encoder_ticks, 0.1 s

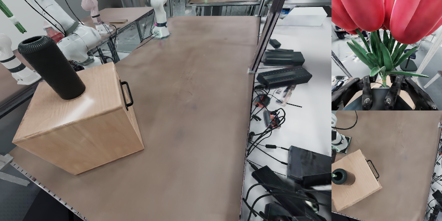R joints -10 -41 -3 -117 -60 97 71, 293 -327 717, 4 -88 -48, -100 -4 0, 37. Camera 844 -541 652, -36 56 -74, 90 41 -12
1929,1581,2013,722,1360,3148,2854,37

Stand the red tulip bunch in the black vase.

1929,1578,2013,709,1359,3154,2862,0
